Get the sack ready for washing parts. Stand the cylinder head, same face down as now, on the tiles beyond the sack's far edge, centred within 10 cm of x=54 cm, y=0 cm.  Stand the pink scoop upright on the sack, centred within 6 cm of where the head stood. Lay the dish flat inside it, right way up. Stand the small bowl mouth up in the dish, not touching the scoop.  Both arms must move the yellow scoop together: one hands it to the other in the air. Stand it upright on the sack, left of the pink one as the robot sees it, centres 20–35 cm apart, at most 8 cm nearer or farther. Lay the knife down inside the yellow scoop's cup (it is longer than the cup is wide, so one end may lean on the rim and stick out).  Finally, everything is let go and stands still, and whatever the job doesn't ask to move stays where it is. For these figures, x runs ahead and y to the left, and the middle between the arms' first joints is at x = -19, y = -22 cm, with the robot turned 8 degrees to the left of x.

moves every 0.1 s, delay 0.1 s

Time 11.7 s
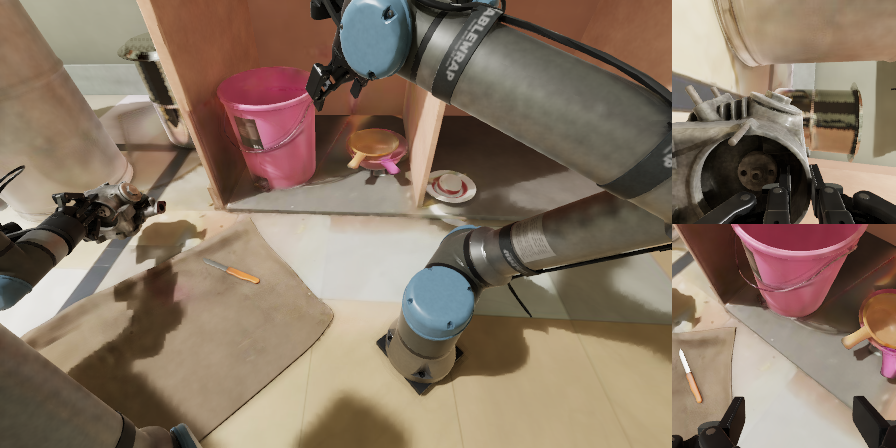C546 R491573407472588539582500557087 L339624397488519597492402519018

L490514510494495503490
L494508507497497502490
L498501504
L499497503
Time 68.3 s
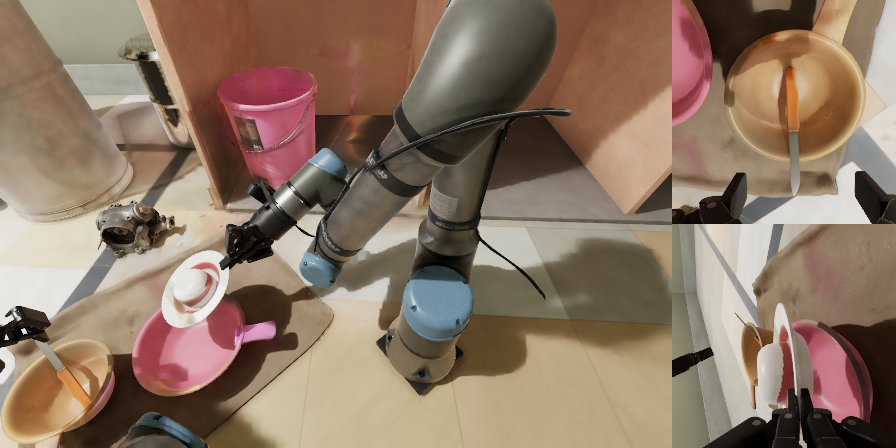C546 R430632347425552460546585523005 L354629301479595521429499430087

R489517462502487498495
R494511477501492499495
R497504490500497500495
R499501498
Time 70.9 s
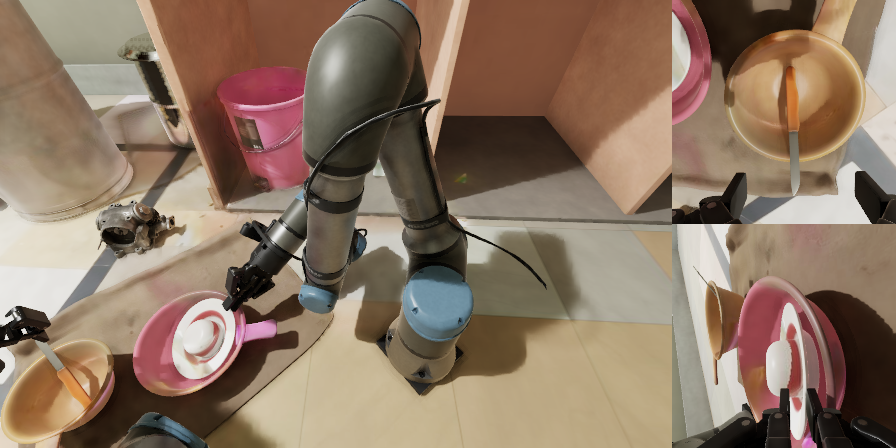C546 R430653336435555448544583534017 L354629301479595521429499430087

R506494505
hold
hold
hold
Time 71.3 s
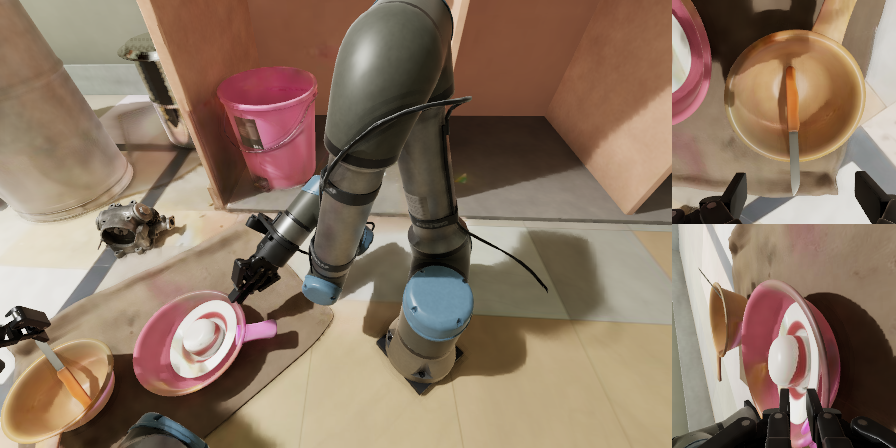C546 R433650338435555448544583534017 L354629301479595521429499430087

R507492505500500500540
R513484510500500500540
R518477514501500500540
R518477514500500500540
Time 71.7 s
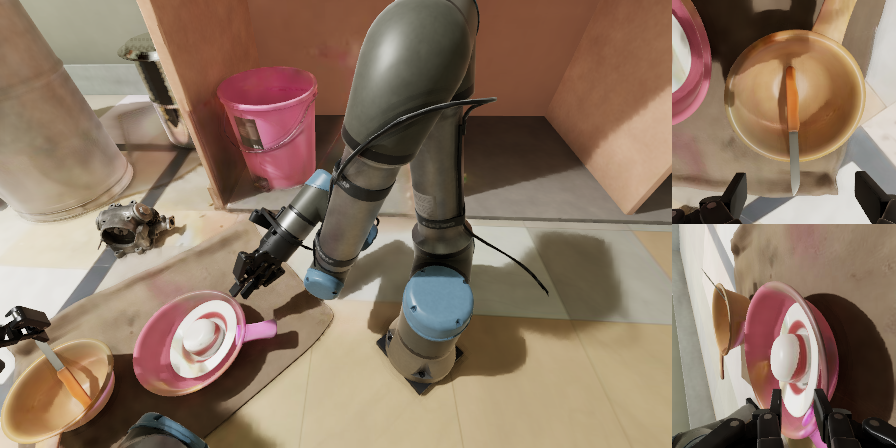C546 R436647341435555448544583534036 L354629301479595521429499430087

R512486508500500500540
R505494503500500500532
R500501500500500500520
R500500500500500500508
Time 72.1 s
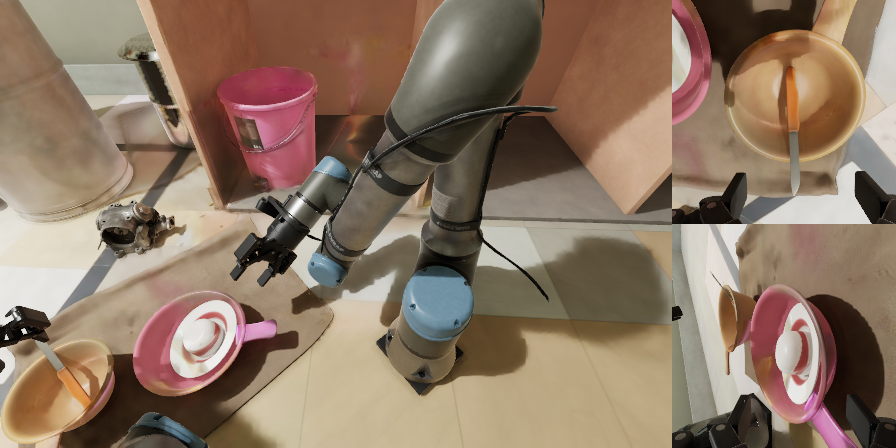C546 R439642343435555449544583534082 L354629301479595521429499430087

hold
hold
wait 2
L502501502500499499500
L509504507501498496500
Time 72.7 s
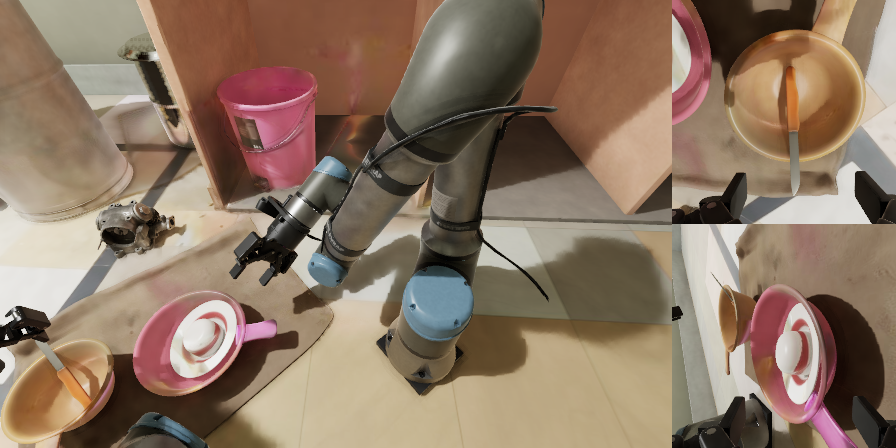C546 R439642343435555448544583534087 L354629301479595521429499430087

L518509515502496492500
L529513523502493488500
L538517528501491485500
L546519530500489483500
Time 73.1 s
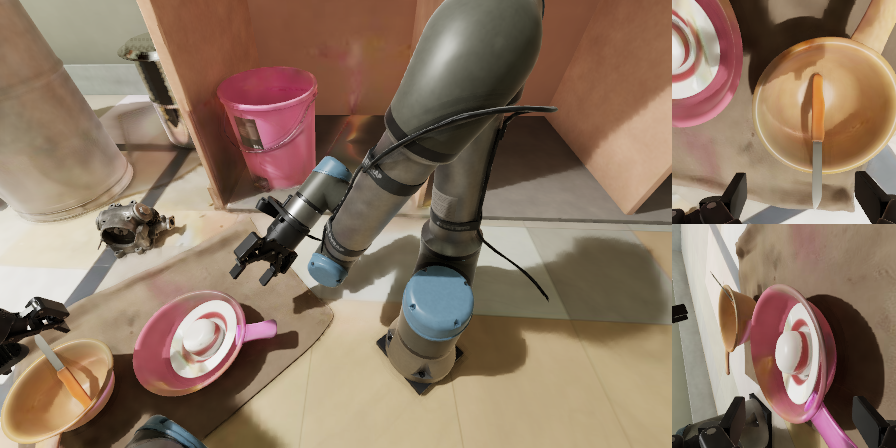C546 R439642343435555448544583534087 L362633307488597522434508425087

L553521529499488482500
L558522527497487481500
L561522524495487481500
L561521520493487482500
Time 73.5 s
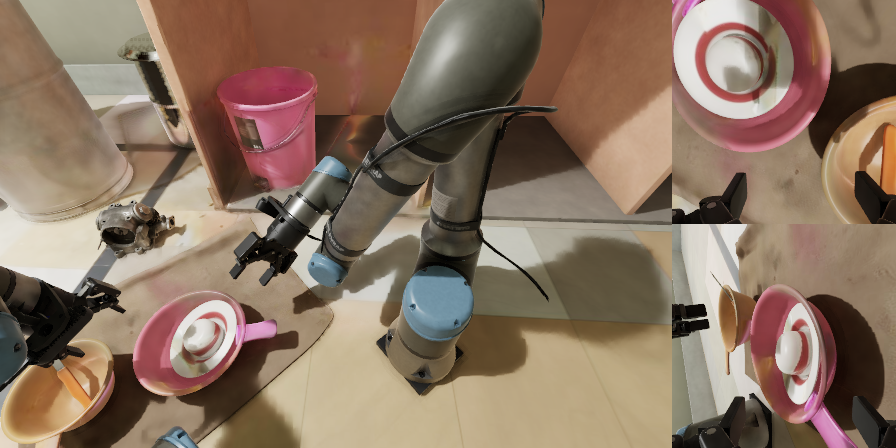C546 R439642343435555448544583534087 L381640317507598519450520416087

L559519515492488484500
L554517510491489487500
L546514506491491489500
L535510503492493492500
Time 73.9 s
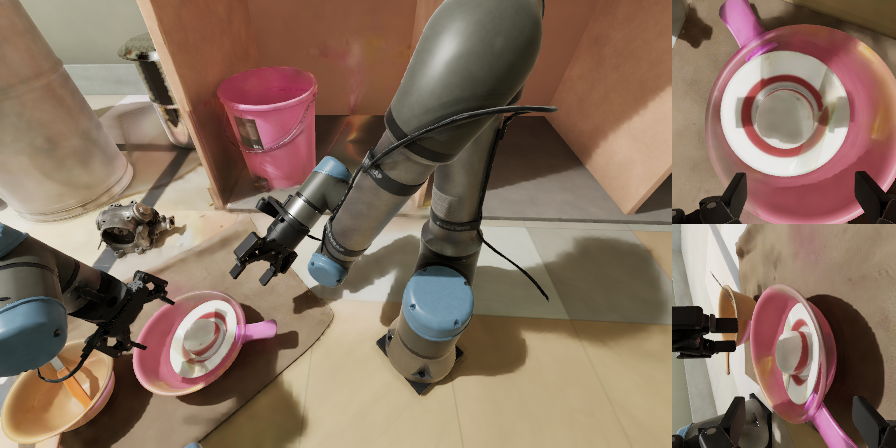C546 R439642343435555448544583534087 L402647323524596512467519408087

L521506502495495495500
L509502501498498498500
L502500501
hold
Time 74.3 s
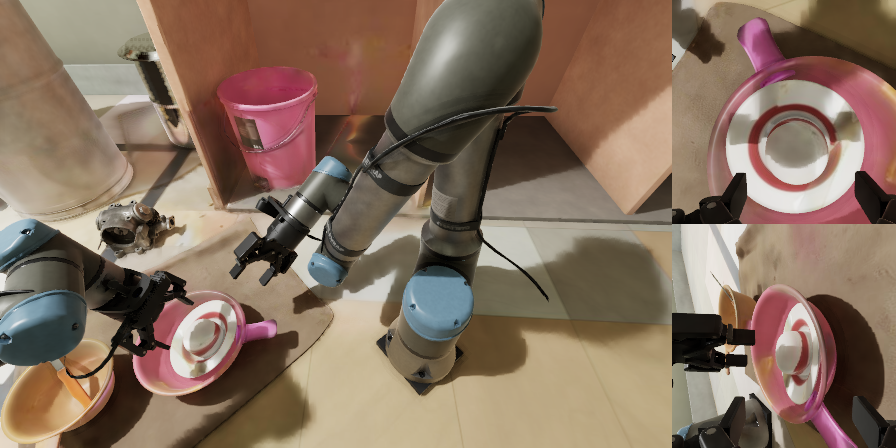C546 R439642343435555448544583534087 L410650323529595507473515405087

hold
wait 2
L502511502
L507536505
L514557504
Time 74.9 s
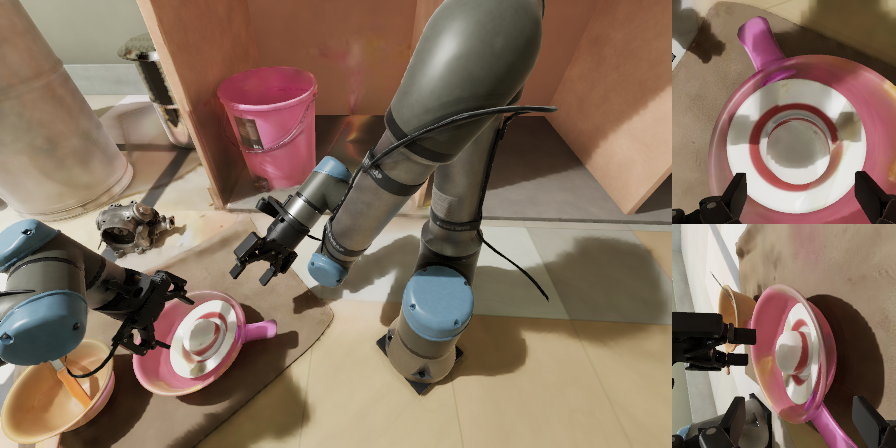C546 R439642343435555448544583534087 L410650324529595508473516405087

L515552501
L509526499
L502507500
hold
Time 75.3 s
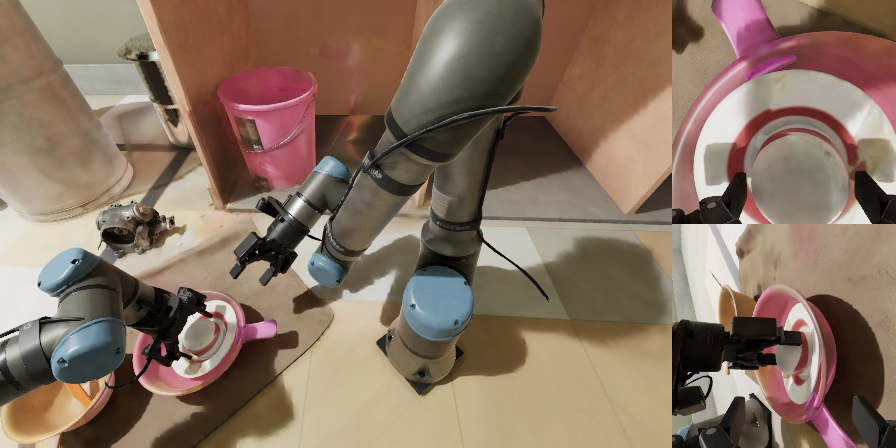C546 R439642343435555448544583534087 L414667325529595507473516405087

hold
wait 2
L500499500500500500460
L500499500500500500460
L500499500500500500460
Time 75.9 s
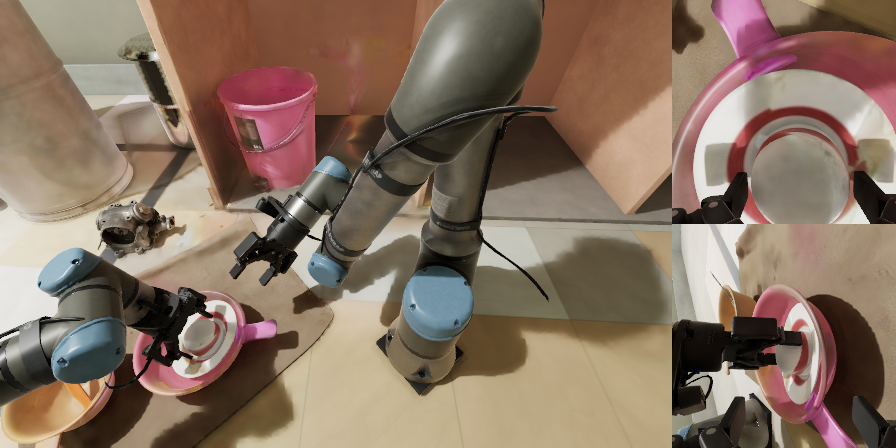C546 R439642343435555448544583534087 L414667325529595507473516405081

L500500500500500500460
L498500499500500500460
L497500498500500500460
L496500497
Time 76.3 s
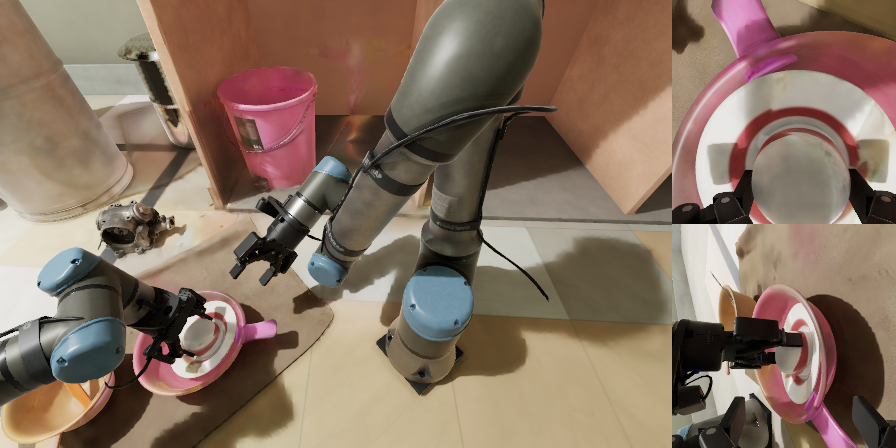C546 R439642343435555448544583534087 L413667325529595507473516405075

L496500496
L496500496
L497500497
L498501497
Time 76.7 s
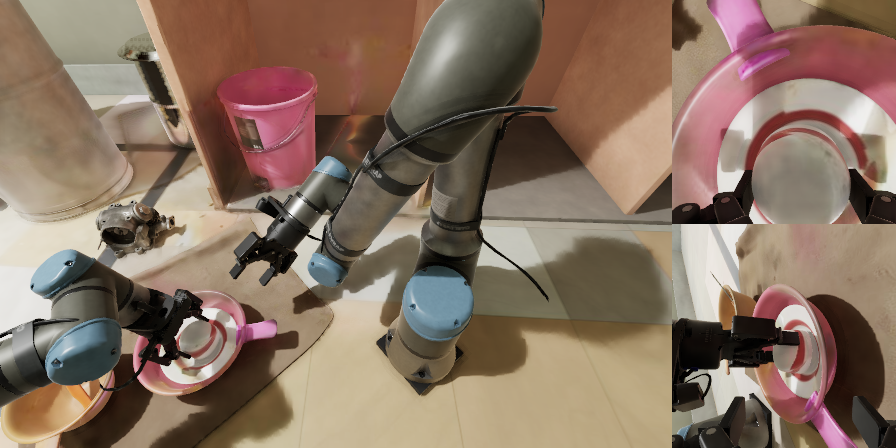C546 R439642343435555448544583534087 L412666324529595508473516405075

L498501497
L498501497
L498500498
L498500498
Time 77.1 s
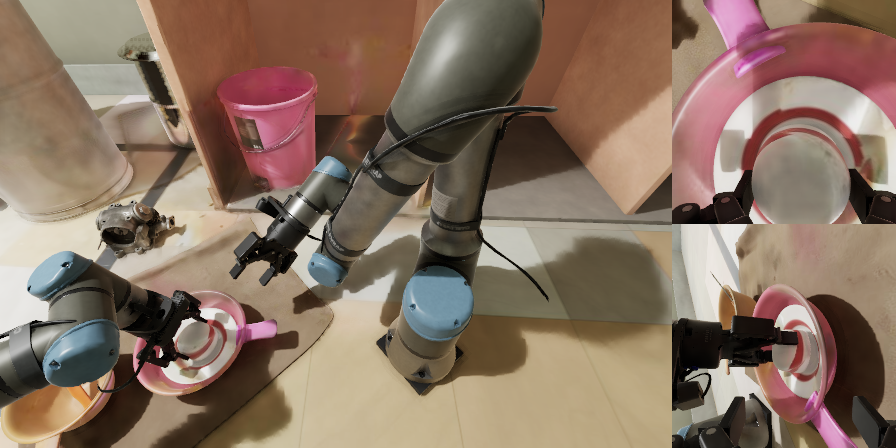C546 R439642343435555448544583534087 L411667323529595508473516405075

L498500498
L497500498
L498501497
L498501497
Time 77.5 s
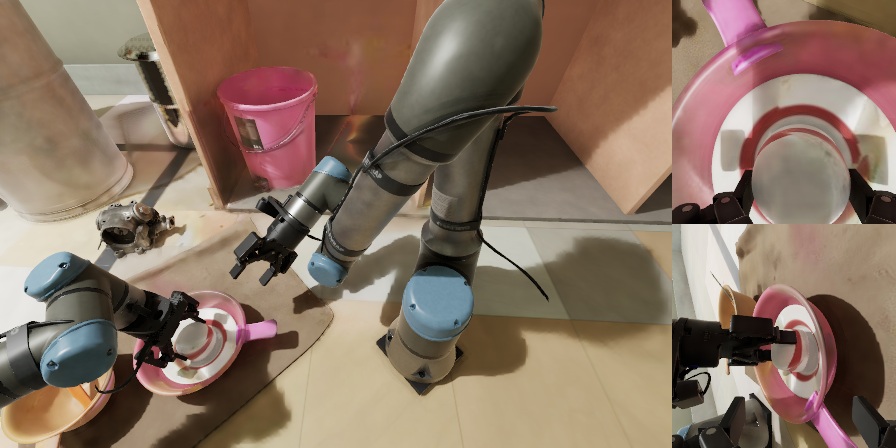C546 R439642343435555448544583534087 L410667323529595508473516405075

L498500497
L497500498
L498500498
L499501498
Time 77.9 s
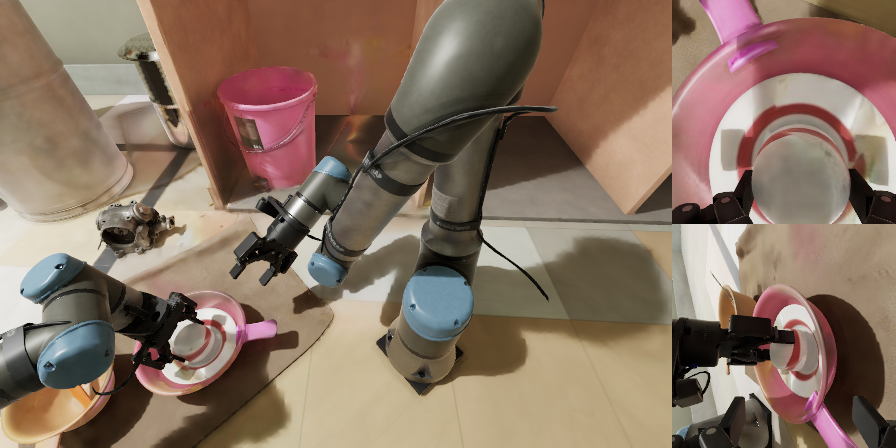C546 R439642343435555448544583534087 L409667322529595508473516405075

hold
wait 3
L500487500
L499474500501499499490
L495460500507499494490
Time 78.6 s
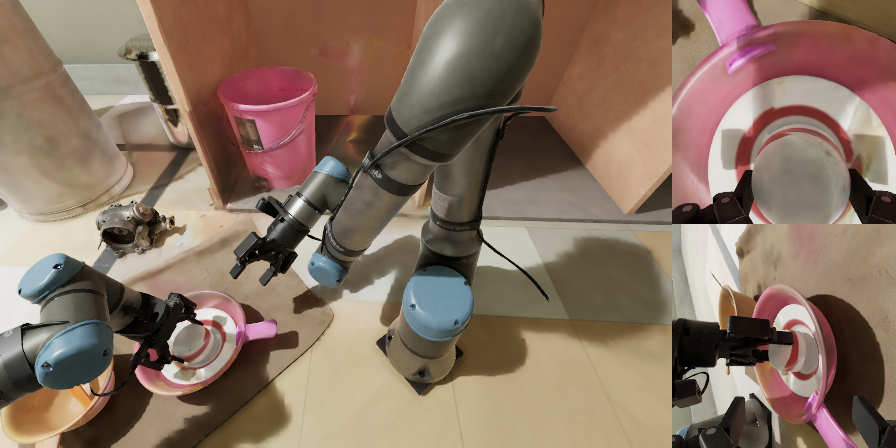C546 R439642343435555448544583534087 L409664321530595507473516405075

L492456500511499489490
L488460500515499486490
L488467500514498485490
L488475499515498484490
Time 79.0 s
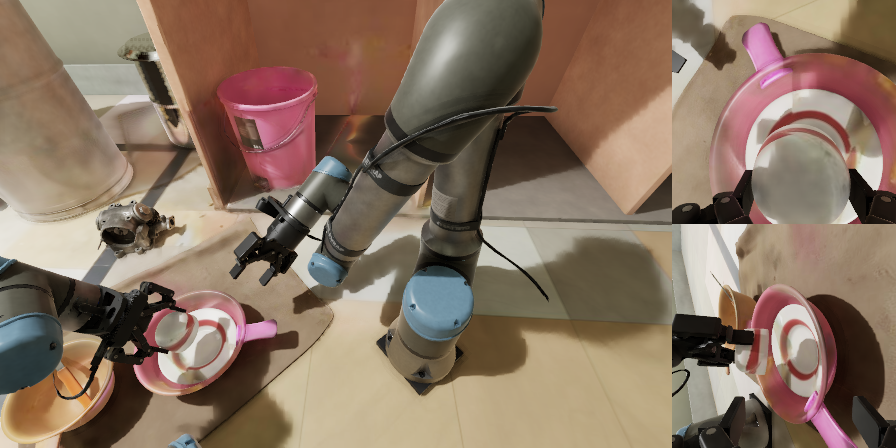C546 R439642343435555448544583534087 L407651321540590518477529407075

L489475499515498484490
L488476500516498485490
L487475500515498485490
L487476499515499484490
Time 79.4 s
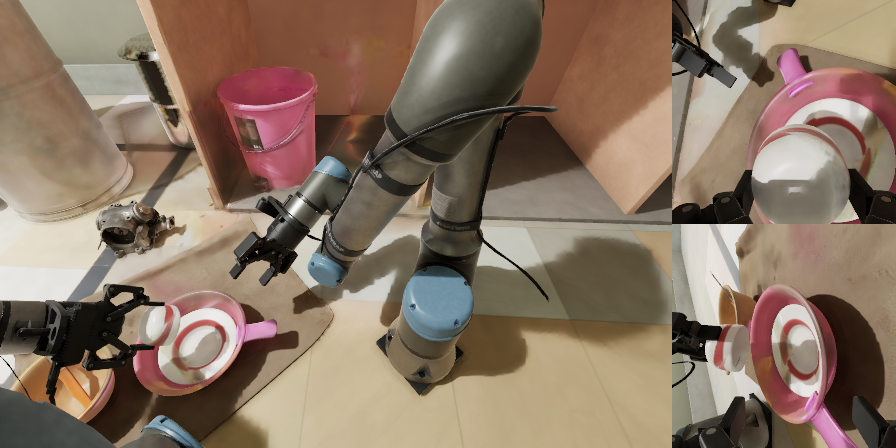C546 R439642343435555448544583534087 L403642321556575535487550414075

L487475499515499484490
L488476499515498484490
L487475499515498484490
L487475499515498484490
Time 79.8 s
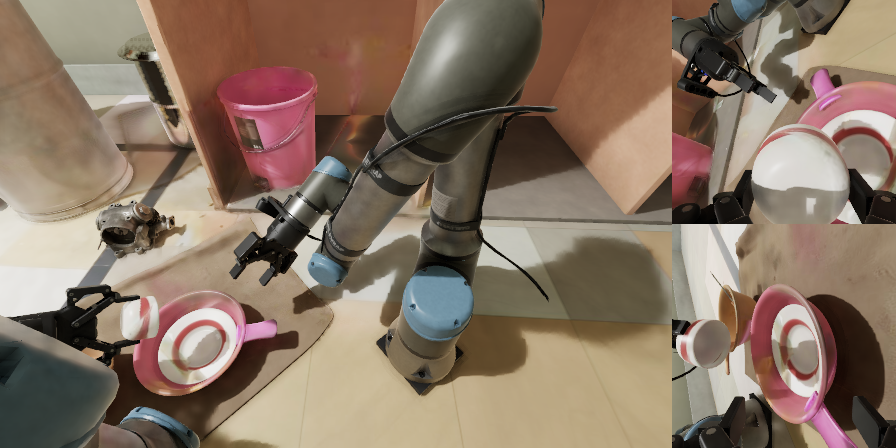C546 R439642343435555448544583534087 L398632320570551551502569427075

L486475499515498485490
L487476499515498485490
L486476498515498484490
L487476498515498484490
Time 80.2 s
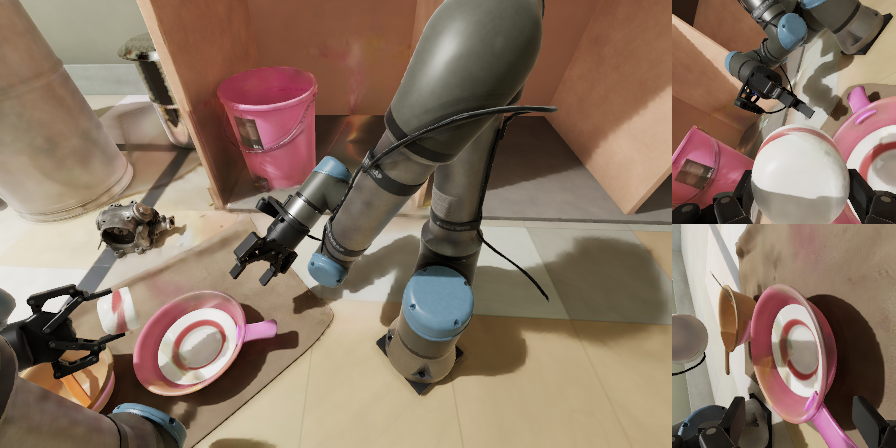C546 R439642343435555448544583534087 L393623319576526560519579442075

L486475498515498484490
L487476499515499485490
L486477498514499485490
L489481498512499487490
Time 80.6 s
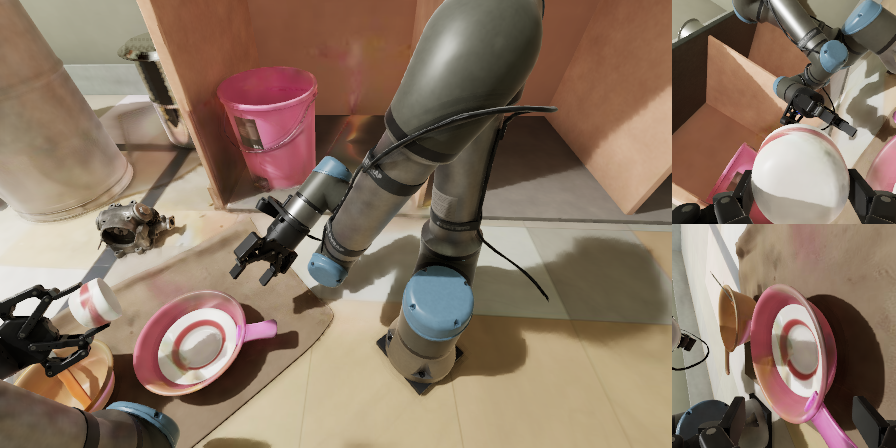C546 R439642343435555448544583534087 L389615319577501563534583456075

L491484498509499489490
L495492500505499494490
L498497500
hold
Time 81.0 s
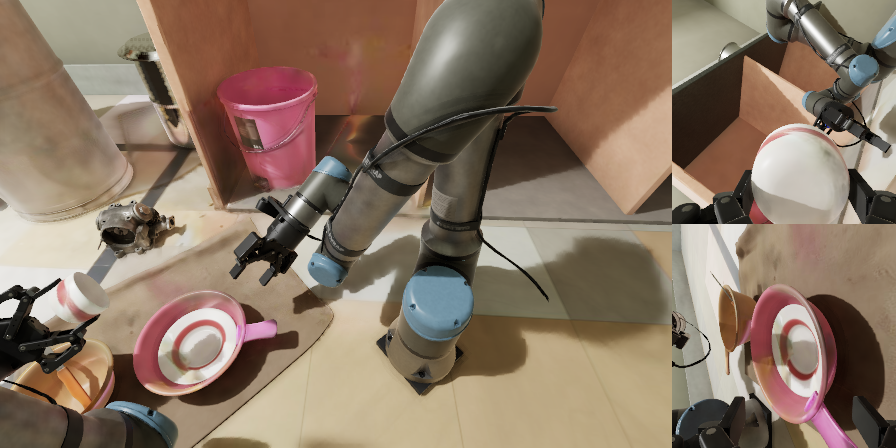C546 R439642343435555448544583534087 L386609318575483563546582467075

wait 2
R494497500502498502500
R479487498506493508500
R457473494512486517500
R440460487517479526500
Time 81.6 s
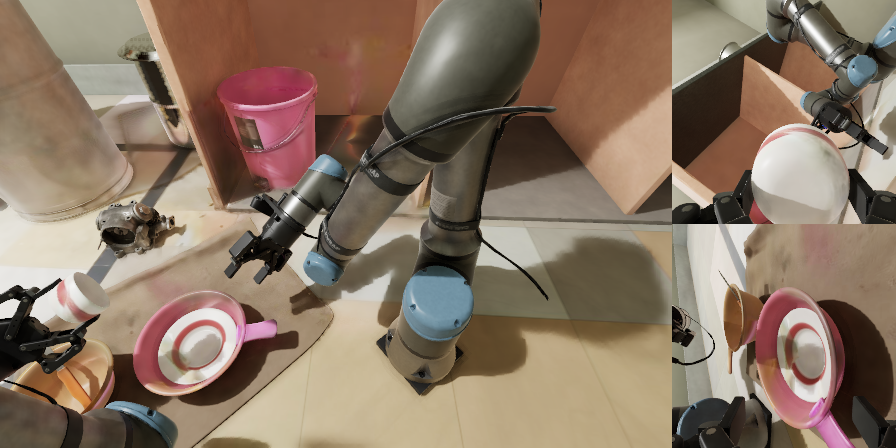C546 R435639343434554448536584540087 L386609318575482564547582468075

R430451480521475532500
R428445474522474535500
R432445469521476535500
R442449468519479532500
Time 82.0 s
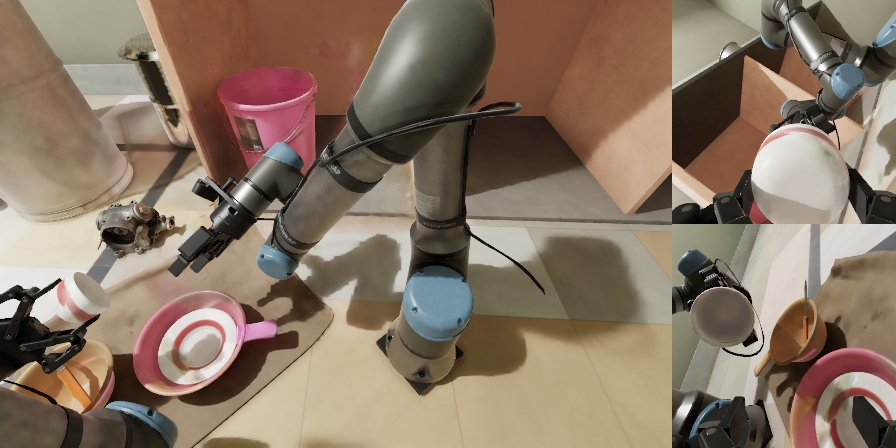C546 R410621335432541439487575565087 L386609318575482564547582468075

R456460471515483526500
R473474480510489517500
R488489490504495507500
R497497498
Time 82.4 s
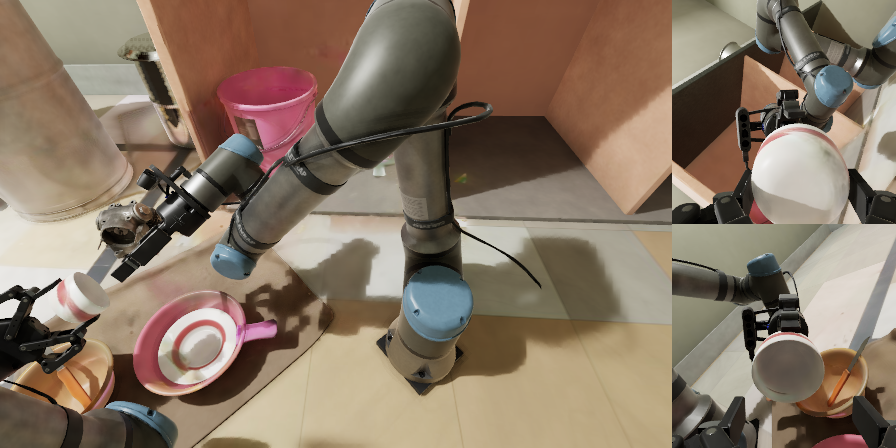C546 R395608326434532432454554570087 L386609318575482564547582468075

hold
hold
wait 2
R488503489
R467507468
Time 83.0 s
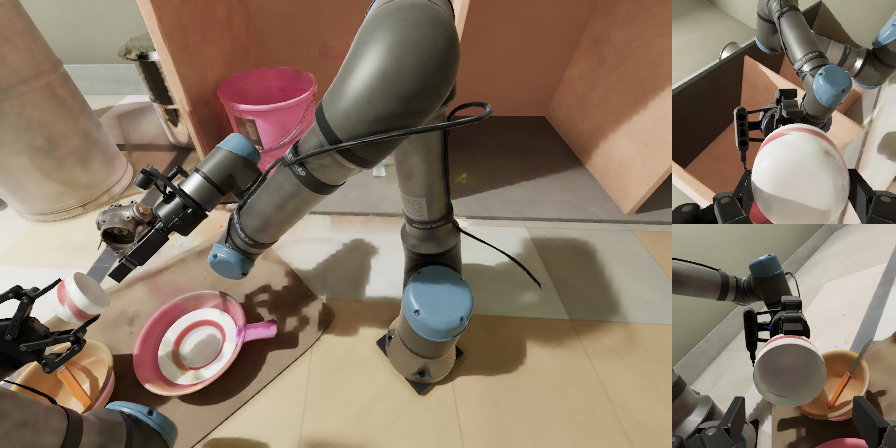C546 R394607325434532432454554570087 L386609318575482564547582468075

R458510458
R473507472
R492503492
hold
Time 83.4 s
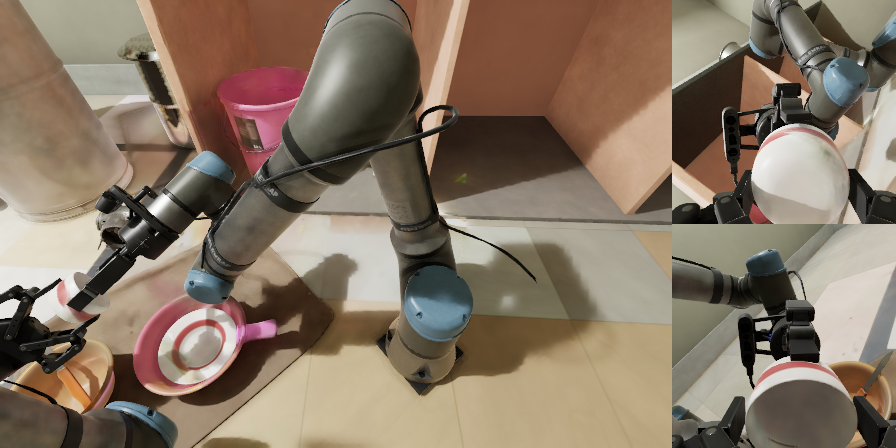C546 R384609315434532432453554570087 L386609318575482564547582468075

hold
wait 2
R500501500500500500460
R500500500500500500460
R500500500500500500460
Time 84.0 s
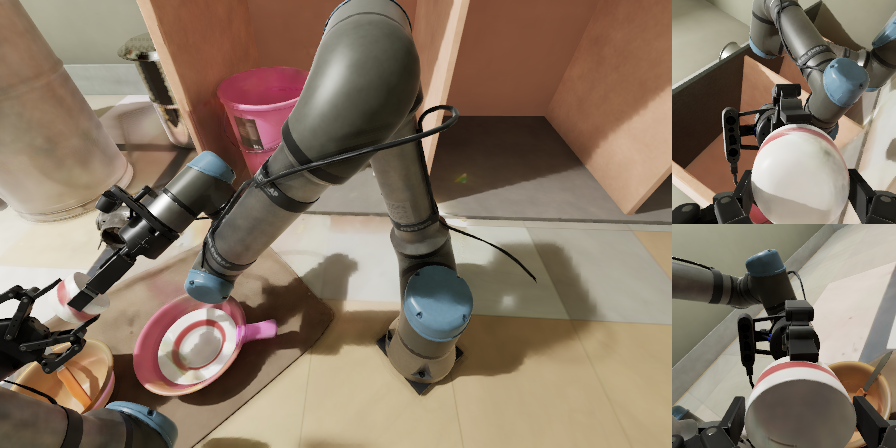C546 R384609315434532432453554570082 L386609318575482564547582468075

R500500500500500500460
R500500500500500500460
R500500500500500500460
hold
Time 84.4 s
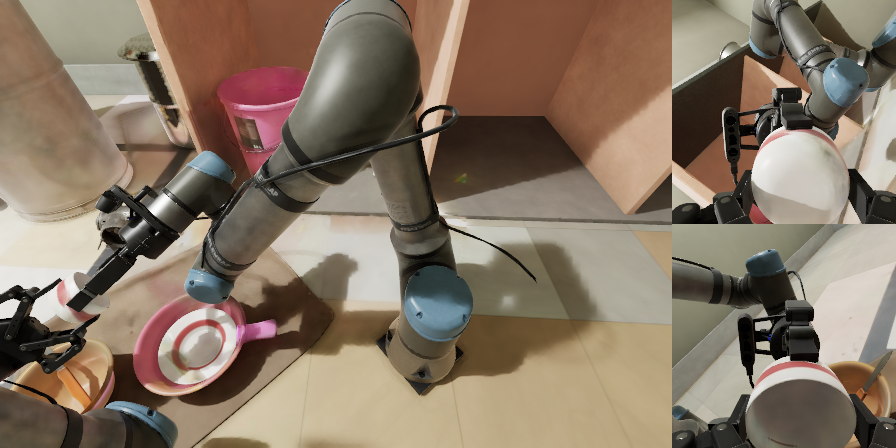C546 R384609315434532432453554570078 L386609318575482564547582468075

hold
L500500500500500500514
L500499500500500500512
L500499500500500500512
L500500500500500500507
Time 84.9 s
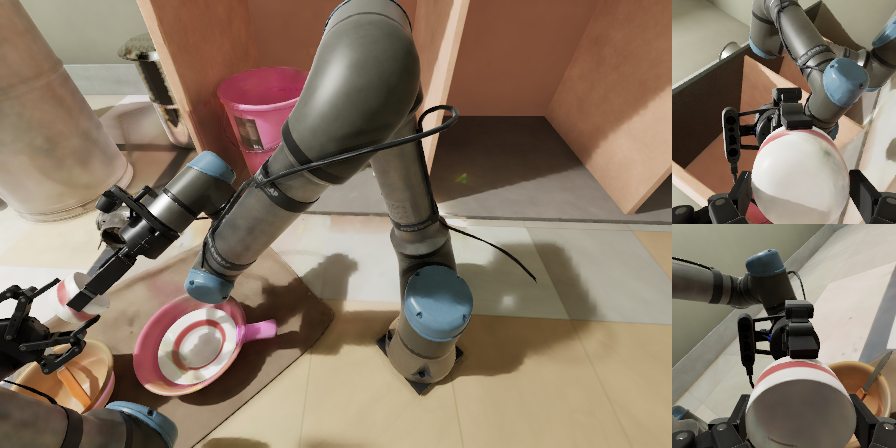C546 R384609315434532432453554570078 L386609318575483564547582468084

hold
hold
L484502490
L451509466
L425516441
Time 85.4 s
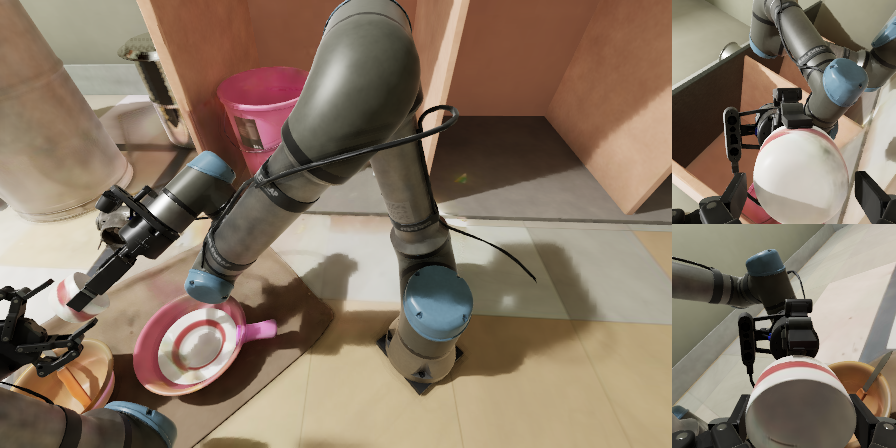C546 R384609315434532432453554570078 L385609318575483564547582468087

L433518441
L466510466
L491503490
hold
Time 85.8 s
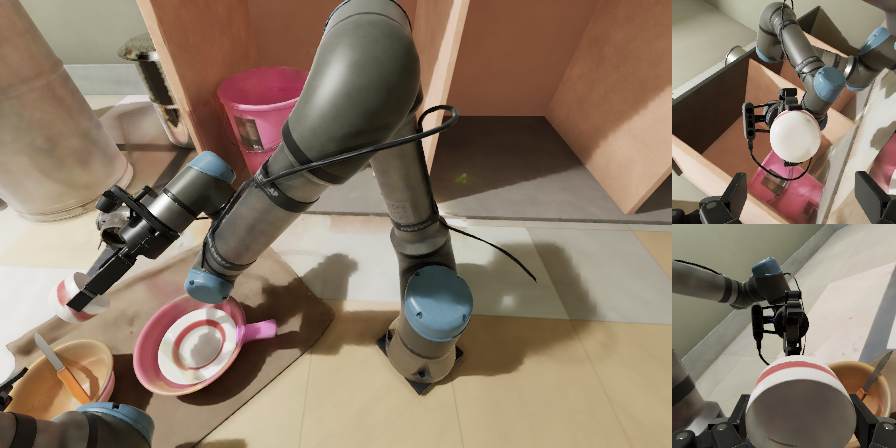C546 R384609315434532432453554570078 L363614299575483564547582468087

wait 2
R499501500500500499490
R497505499499502495490
R494510499498504490490
R492515499496506484490
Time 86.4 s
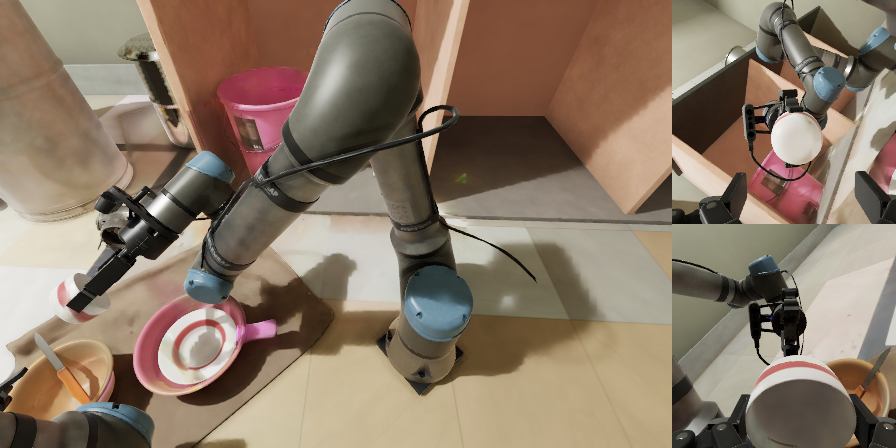C546 R383611315434534433457556571078 L363614299575482564547582468087

R491520499496508479490
R491525498496510475490
R494529497496512472490
R497533498496514470490
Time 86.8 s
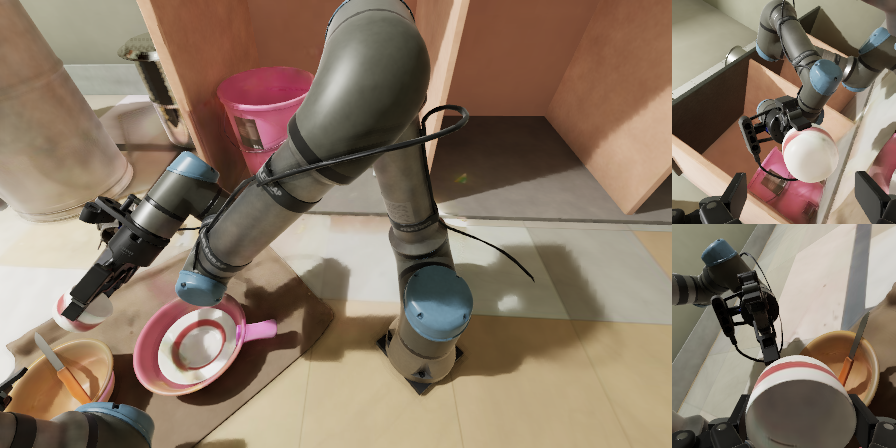C546 R380618314438546437477567571078 L363614299575482564547582468087

R502535499498515468490
R508536500500516466490
R515535500501517466490
R521534501503518466490
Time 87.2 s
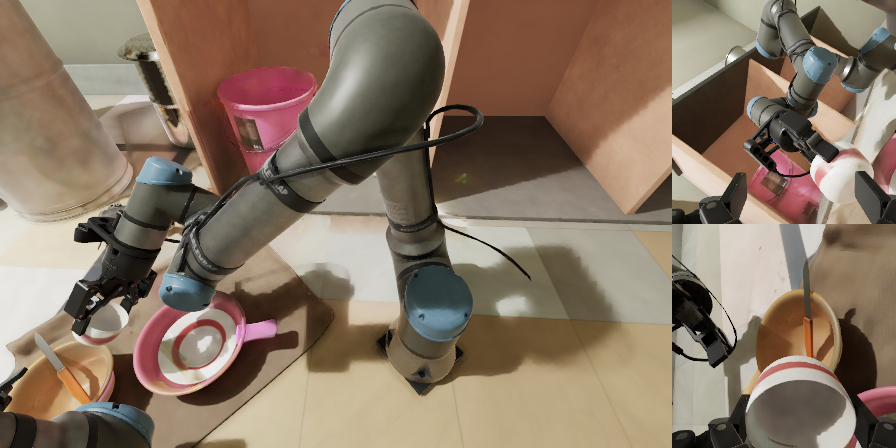C546 R381631314450568446519569569078 L363614299575482564547582468087

R526532503505518467490
R530528506508518469490
R534523507509517471490
R535518508510516474490
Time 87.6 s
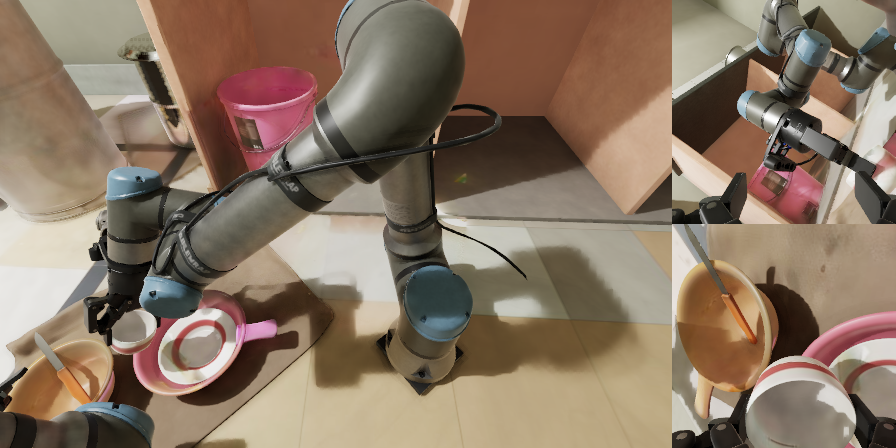C546 R392644315476589462564544563078 L363614299575482564547582468087

R535513509510514476490
R534509510511513480490
R530505510510511483490
R526502508509509487490
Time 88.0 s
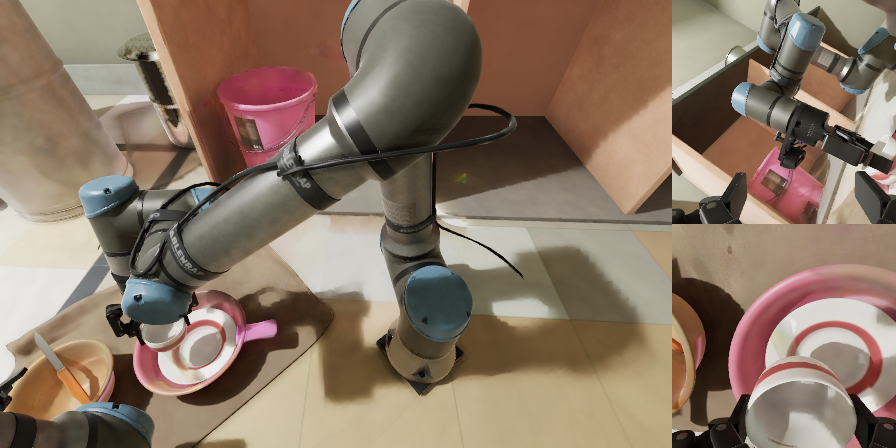C546 R405649319498597477584514553078 L363614299575482564547582468087

R519501506507506490490
R511500503504503494490
R504499502502501498490
hold
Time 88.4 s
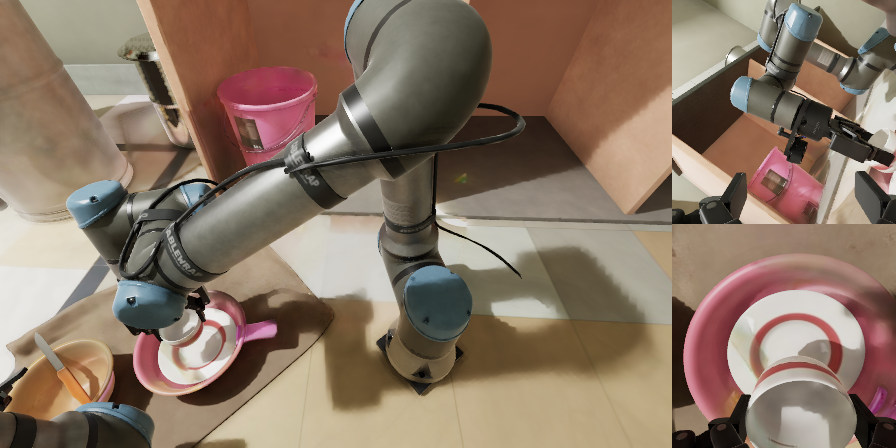C546 R411650321508598484588500548078 L363614299575482564547582468087

hold
hold
hold
R499519499
R500554500
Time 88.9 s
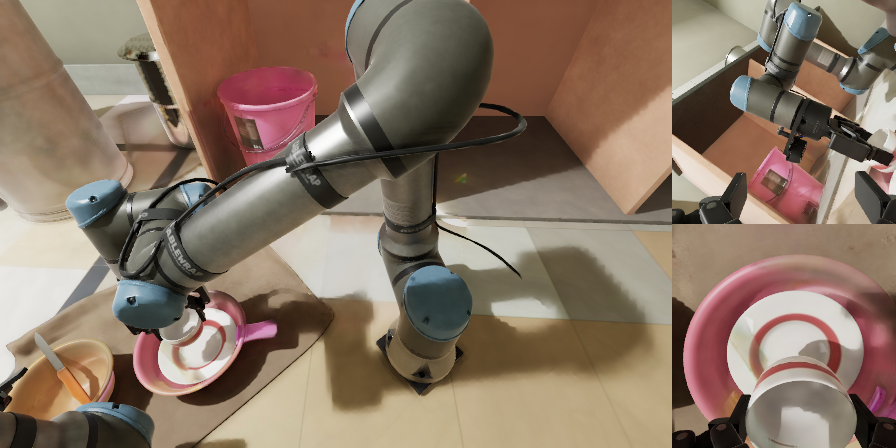C546 R411650321508599485588500547078 L363614299575482564547582468087

R502568500
R503544501
R501513500
hold
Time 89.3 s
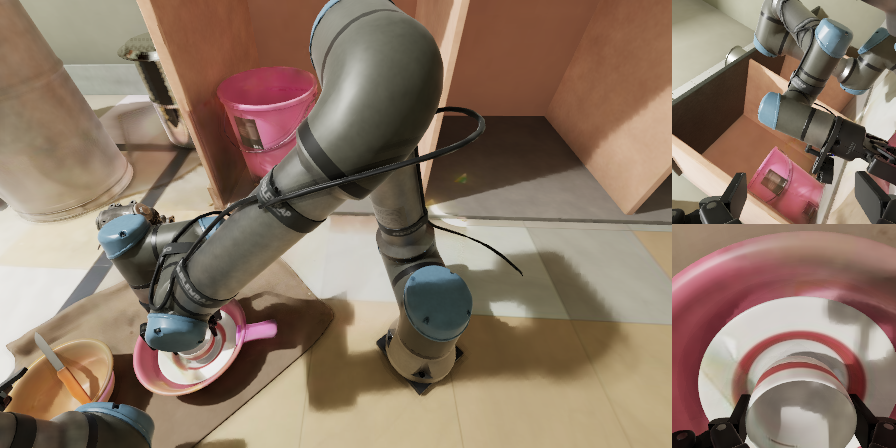C546 R412667321508599485588500547078 L363614299575482564547582468087

hold
hold
R500500500500500500514
R500500500500500500509
R500490500500500500509
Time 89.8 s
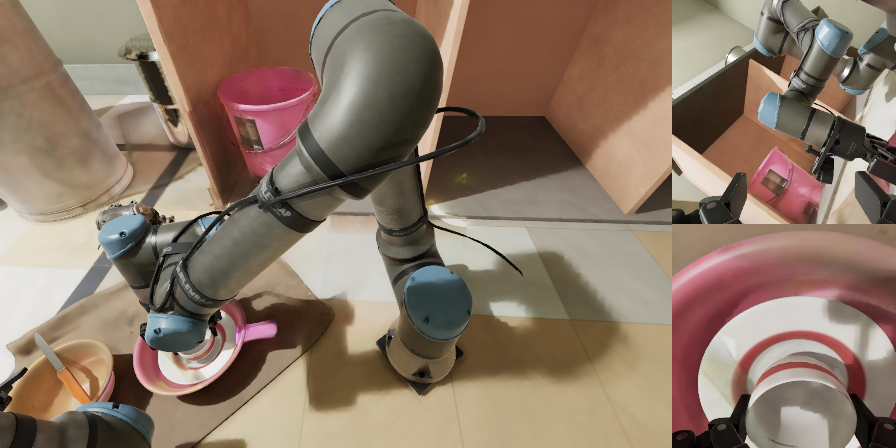C546 R412667321508599485588500547079 L363614299575482564547582468087

R500480500500500500507
R502464501
R505457502
R513451504
